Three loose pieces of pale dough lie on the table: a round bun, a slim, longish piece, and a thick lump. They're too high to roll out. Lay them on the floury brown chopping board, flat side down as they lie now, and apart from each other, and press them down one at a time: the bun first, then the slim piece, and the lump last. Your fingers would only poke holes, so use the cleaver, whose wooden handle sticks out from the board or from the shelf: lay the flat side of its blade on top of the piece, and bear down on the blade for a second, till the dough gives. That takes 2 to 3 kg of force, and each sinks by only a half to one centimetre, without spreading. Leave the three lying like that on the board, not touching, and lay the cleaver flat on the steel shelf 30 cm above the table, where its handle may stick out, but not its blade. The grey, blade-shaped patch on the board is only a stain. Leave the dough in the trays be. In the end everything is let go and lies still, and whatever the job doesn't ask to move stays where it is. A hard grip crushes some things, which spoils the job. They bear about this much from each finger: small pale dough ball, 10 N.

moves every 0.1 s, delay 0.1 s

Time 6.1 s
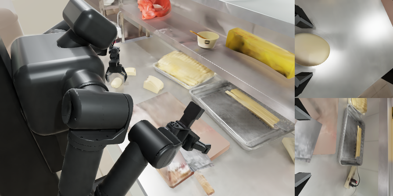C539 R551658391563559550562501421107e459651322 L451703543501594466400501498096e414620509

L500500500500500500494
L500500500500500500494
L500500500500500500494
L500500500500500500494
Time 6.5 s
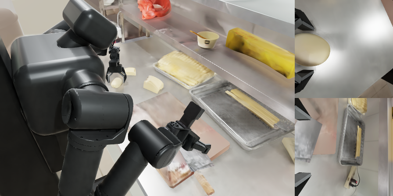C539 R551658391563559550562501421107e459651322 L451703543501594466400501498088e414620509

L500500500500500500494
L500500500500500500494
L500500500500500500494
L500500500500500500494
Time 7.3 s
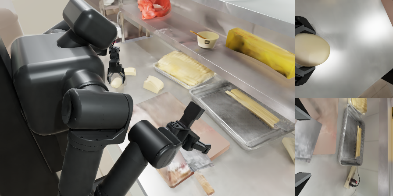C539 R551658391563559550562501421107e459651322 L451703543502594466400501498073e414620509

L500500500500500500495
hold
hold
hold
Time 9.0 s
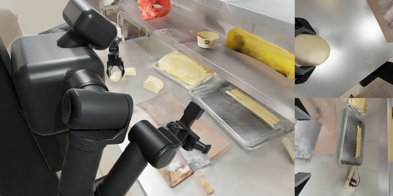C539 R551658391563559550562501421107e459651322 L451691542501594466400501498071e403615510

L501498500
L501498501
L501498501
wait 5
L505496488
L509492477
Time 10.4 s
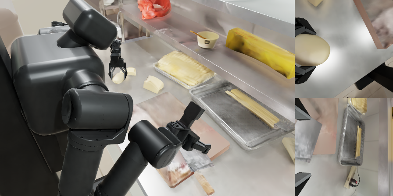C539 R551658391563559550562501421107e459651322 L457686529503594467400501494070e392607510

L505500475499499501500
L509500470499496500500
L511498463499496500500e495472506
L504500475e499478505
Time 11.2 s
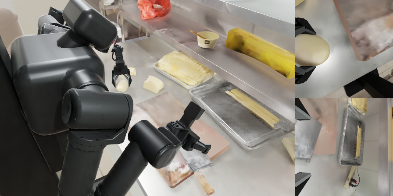C539 R551658391563559550562501421107e459651322 L466685506508594467402502481070e388593512

L504502474499498501500e494513495
L510502469499494500500e491523492
L514500462499494499500
L510499474499496499500
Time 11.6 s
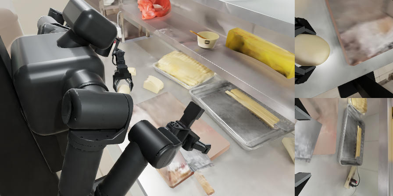C539 R551658391563559550562501421107e459651322 L469686495509594468403500474070e388596511

L510499474499496499500
L512500471500494500500
L514500461499494499500
L510499473499497499500
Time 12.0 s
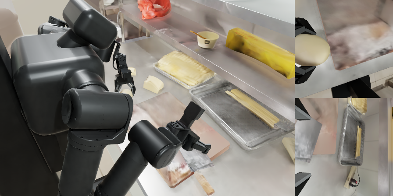C539 R551658391563559550562501421107e459651322 L473686485512594469406501466070e387606508

L510499473498497499500
L513500471500494500500
L514500461499494499500
L511499472499497499500
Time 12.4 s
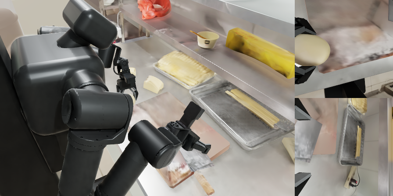C539 R551658391563559550562501421107e459651322 L477686474514594470409501459070e390616504

L510499473499497499500
L513500469500494499500
L513499460498494500500
L509499472498497500500
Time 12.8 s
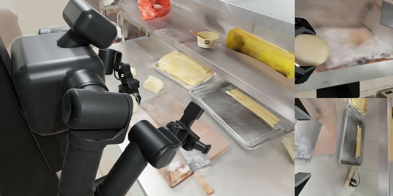C539 R551658391563559550562501421107e459651322 L481686462516594471413500452070e395626500

L510503473499498499500
L511506473500496499500
L510505469498496500500
L508504476499497500500
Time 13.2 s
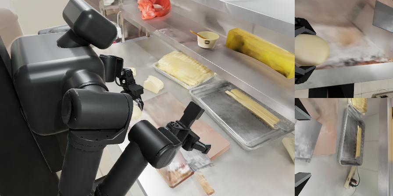C539 R551658391563559550562501421107e459651322 L485687453518594472416501447070e402634496

L506503483
L503508490500499500500
L502511495
L501511496
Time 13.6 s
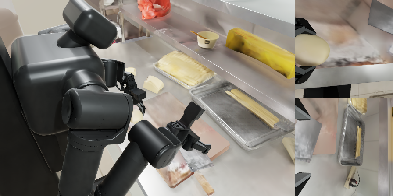C539 R551658391563559550562501421107e459651322 L487690449519594472417501445070e406638493

L501509496
L500508496
L500508496
L500509495e496507491
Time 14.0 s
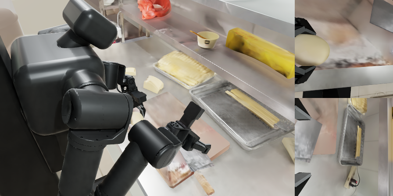C539 R551658391563559550562501421107e459651322 L487693448519594472417501445070e405639491

L501506496e496506491
L500503497499499500528
L500502498499499500528
L500501498500500500519
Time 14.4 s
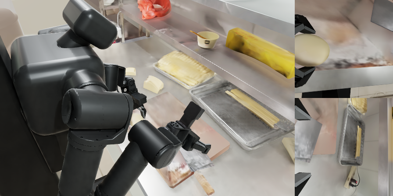C539 R551658391563559550562501421107e459651322 L488694447520594472417501444094e404640489

L500501498500500500505
hold
hold
hold
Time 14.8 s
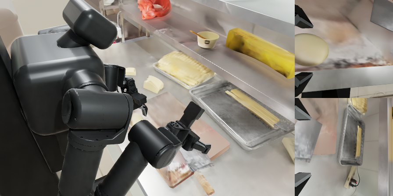C539 R551658391563559550562501421107e459651322 L488694447520594472417501444098e404640490

hold
L500500500
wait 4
L498487503
L497475506
L497474518500498499486
L495479528500495499486
L493482533501494499490
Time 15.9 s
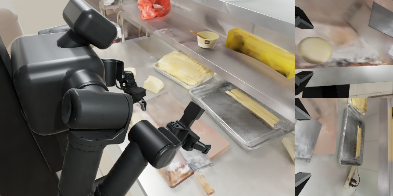C539 R551658391563559550562501421107e459651322 L486686453521594472419500441086e402637492

L493489534500493499500
L493497535500492499500
L493501538501492500500
L494501524500495501500
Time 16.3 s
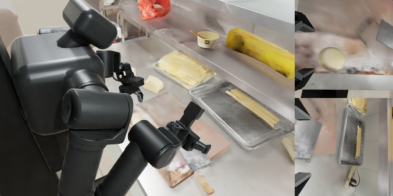C539 R551658391563559550562501421107e459651322 L483683466524594474426501433085e394633494

L495501525500495500500
L494502531500494499500
L493502539501492500500
L494501524501495501500
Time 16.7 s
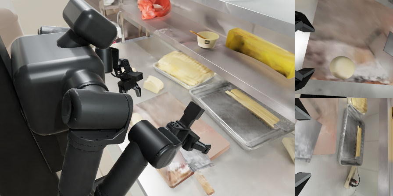C539 R551658391563559550562501421107e459651322 L481684478527593476432501427085e388630492

L495501524501495500500
L494502530500493500500
L493502538500491500500
L496501523500495499500
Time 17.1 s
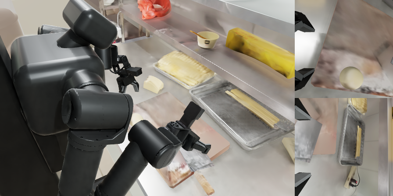C539 R551658391563559550562501421107e459651322 L479684489529593479439501421085e384629491

L495501523500495499500
L494502529499494500500
L493502538500492500500
L496501523500495500500
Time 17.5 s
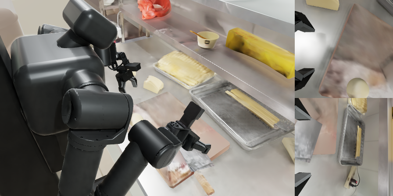C539 R551658391563559550562501421107e459651322 L477685501531593482446502416085e382629490

L496501522500495500500
L495502529499494499500
L493502537500492499500
L495501523500495500500
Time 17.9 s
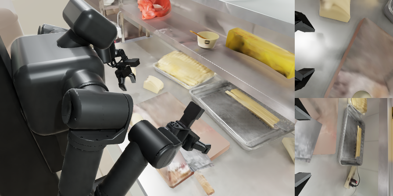C539 R551658391563559550562501421107e459651322 L475686512533593484453502412085e382629490

L496500522500495500500
L496500530499494500500
L495500537500492499500
L497499523500495499500
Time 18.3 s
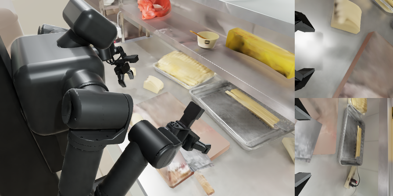C539 R551658391563559550562501421107e459651322 L473687523534593487461501408085e383629490

L497500523500495499500
L496501530500494499500
L495500537500492499500
L498499523500495500500
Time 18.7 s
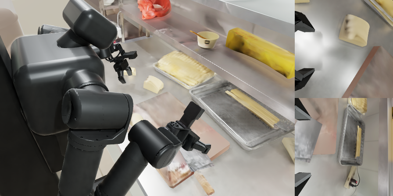C539 R551658391563559550562501421107e459651322 L471688534536593489469501405085e385629492

L497499524501495500500
L496500531500494499500
L494500538500492499500
L497498525501495499500
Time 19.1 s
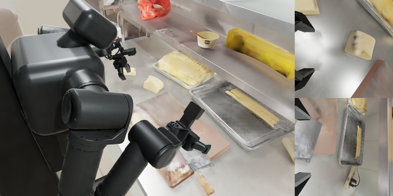C539 R551658391563559550562501421107e459651322 L468688545537593492478500402085e387629494

L498498524501496499500e506493509
L496499531500494500500e509492512
L494499539500492500500
L498499523500495499500
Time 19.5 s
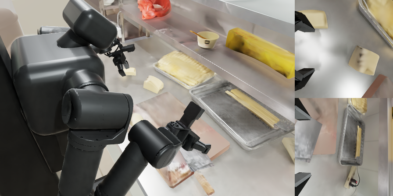C539 R551658391563559550562501421107e459651322 L466689557538592495487500401085e391627497

L498499523501496499500
L497499527500495500500
L496499528500494500500
L498498522500496499500
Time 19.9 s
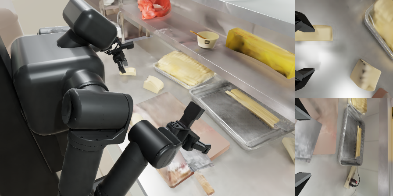C539 R551658391563559550562501421107e459651322 L465689566538592498494500400085e395626500

L499499516500497499500
L499498514501498500500
L499498512501498500500
L499498511
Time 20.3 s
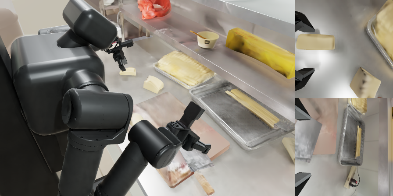C539 R551658391563559550562501421107e459651322 L464690572539592499498500400085e399625502

L500498510500498500500
L499497510
L499497509501499500500
L499498509501499499500
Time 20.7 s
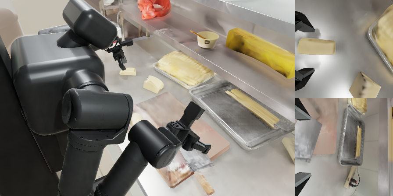C539 R551658391563559550562501421107e459651322 L463690575539592500500500400085e401624503

L500498507
L500498503
L501498501
L501498501
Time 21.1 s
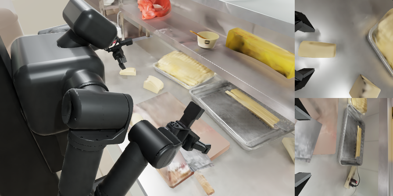C539 R551658391563559550562501421107e459651322 L463689576539592501501501400085e401624504

L501498501
L501498501
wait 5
L504508500500501500500
L507516501500503500500
L505514499
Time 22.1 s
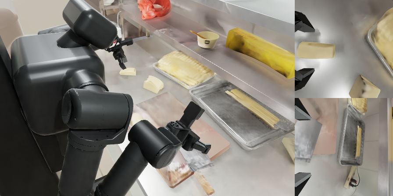C539 R551658391563559550562501421107e459651322 L465692577540592501499501400085e403624504

L504513499
L505513500
L505514498
L505511498
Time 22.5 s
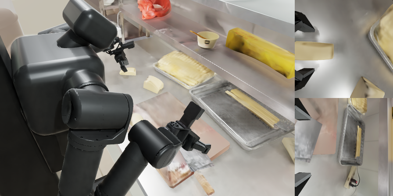C539 R551658391563559550562501421107e459651322 L466696577540592500498501400085e407625504

L504509499
L504509499
L503509499
L503509498
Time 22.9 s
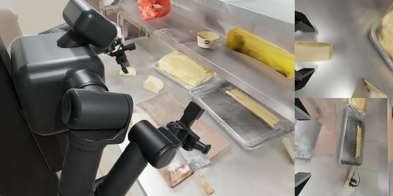C539 R551658391563559550562501421107e459651322 L468699577540592500498501400085e409626504

L502506498500500501460
L501503499500500501460
L501501499499500500460
L500501499499500500474
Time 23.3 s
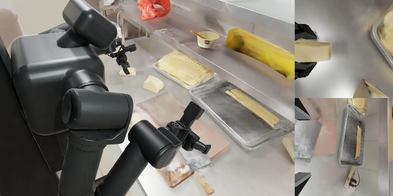C539 R551658391563559550562501421107e459651322 L468700577539592500498501400044e410626504

L500502498500500500484
L500502498500500500487
L500502499500500500488
L500502499499500500488
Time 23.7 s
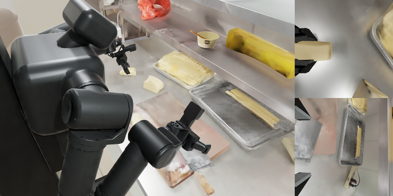C539 R551658391563559550562501421107e459651322 L468700577539592500498501400041e410626504

L500502499
L500501499
L500500498
hold
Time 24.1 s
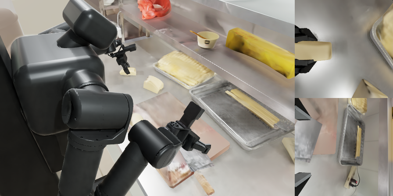C539 R551658391563559550562501421107e459651322 L468700577539592500498501400041e410626504

hold
hold
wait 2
L502491492
L505481485
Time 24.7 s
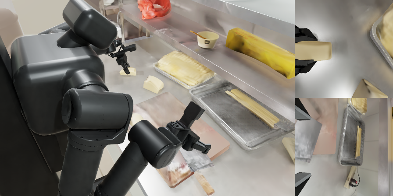C539 R551658391563559550562501421107e459651322 L469700575539592499499499400040e408627504

L509468477
L512460471
L515462463502505500490
L516467459502507500490
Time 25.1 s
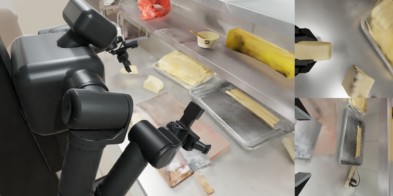C539 R551658391563559550562501421107e459651322 L473686563539592499497500400040e400627501

L515479462501508500490
L513487467501508499490
L511491469501507500490
L512494467501508500490
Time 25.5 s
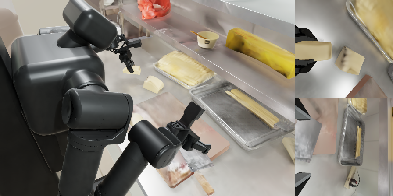C539 R551658391563559550562501421107e459651322 L479680548539592495487500401040e396627499

L514497466501510500490
L513500465500510500490
L513500466500510500490
L513500466500510500490
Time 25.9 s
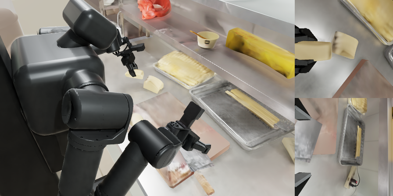C539 R551658391563559550562501421107e459651322 L484680534538592490473500404040e395628498

L513500466500510500490
L513500465501510500490
L514499466501510499490
L515499466500510499490
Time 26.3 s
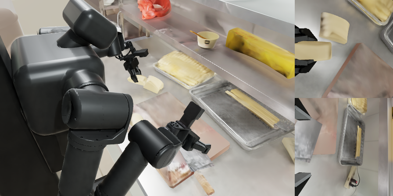C539 R551658391563559550562501421107e459651322 L488680519535592484460500408040e395629498

L510498481501506499490e503497504
L509498480501506499490e504497504
L511498475501508500490
L514499466501510500490
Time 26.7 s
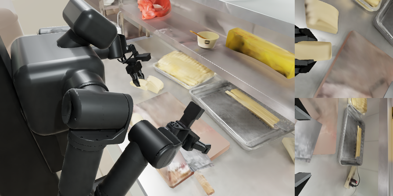C539 R551658391563559550562501421107e459651322 L492681509534592481451500413040e397629498

L514498466501510499490
L514498466500510499490
L515499466500510500490
L510498480501506499490
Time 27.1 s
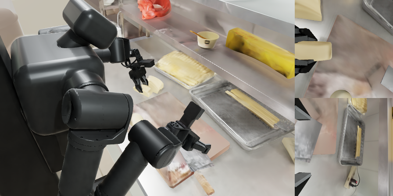C539 R551658391563559550562501421107e459651322 L497681495531592476440500420040e401630499

L510498480501506499490
L512499474501508499490
L515499464500511499490
L515498465500511499490
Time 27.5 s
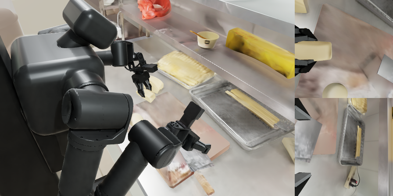C539 R551658391563559550562501421107e459651322 L501682484528592474431500427040e407632499

L515498466500510499490
L514499466500510500490
L513504468500509500490
L512508473501508499490
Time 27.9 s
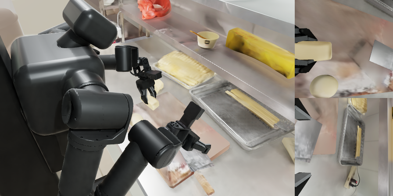C539 R551658391563559550562501421107e459651322 L506682470524592469422500437040e414634498

L510509479501507499490
L509506483500505499490
L507504490
L504506496501502499490
